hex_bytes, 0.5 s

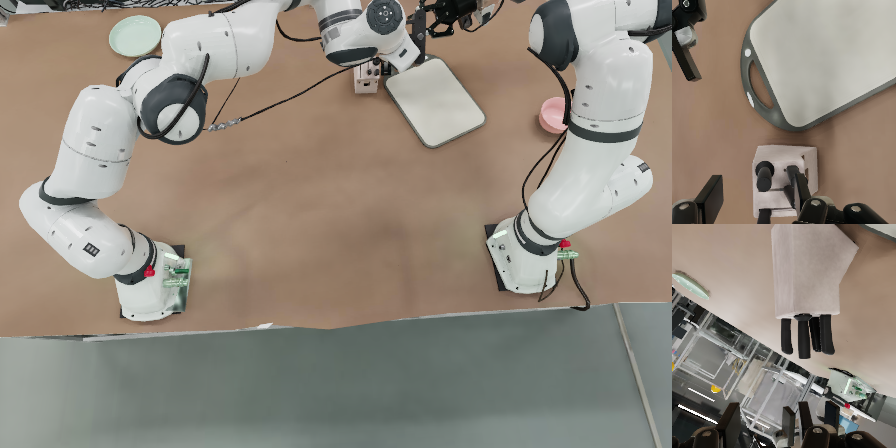R 220 836 893, -91 33 -27, 41 50 -76, 45. L 138 852 806, 14 84 52, 3 52 -85, 54. Camera 1078, 0 94 33, 100 0 0

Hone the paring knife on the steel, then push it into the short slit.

8008008008008008007F38008037EF801803814656
